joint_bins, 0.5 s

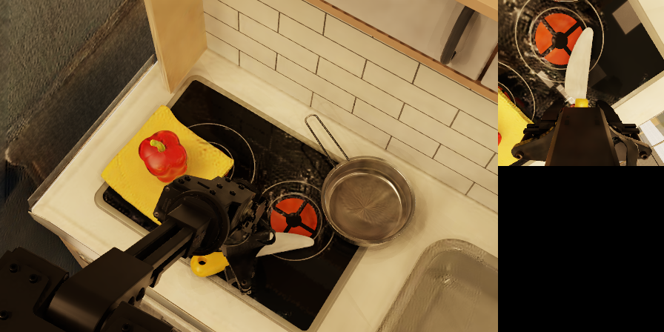R joints 6 17 34 2 37 43, 275 23 14, 1 0 -100, -64 -77 -1, 37. Camera 96 -113 765, 34 22 -92, 54 -84 0

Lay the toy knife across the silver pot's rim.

128 129 128 126 128 130 0
